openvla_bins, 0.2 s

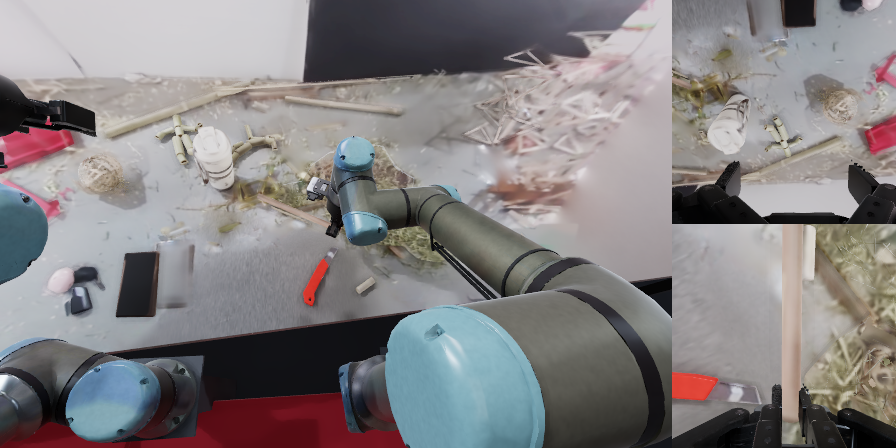R 2 10 889, -11 44 89, 37 -81 45, 15. L -422 -147 505, -13 -6 99, -99 0 -13, 88. Camera 858, 11 -44 -89

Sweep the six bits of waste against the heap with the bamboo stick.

164 131 123 129 125 122 1 128 128 128 128 128 128 255
